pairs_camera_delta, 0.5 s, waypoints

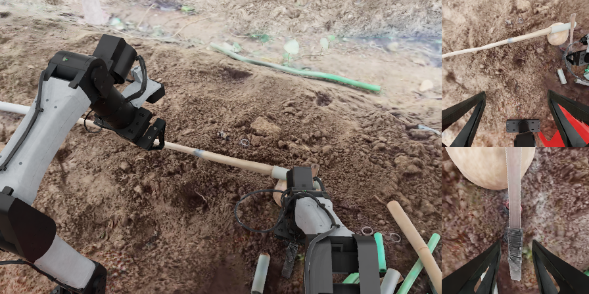R 187 222 977, 11 45 89, 94 25 -24, 50. L -168 -26 835, 25 38 89, 84 38 -40, 98. Camera 1240, 0 -71 -71

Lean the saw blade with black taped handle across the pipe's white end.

R: position x=-8 y=-76 z=-84 rotation rx=+5.5 ry=-0.4 rz=-0.2 grip=-1 | L: position x=+0 y=+0 z=+0
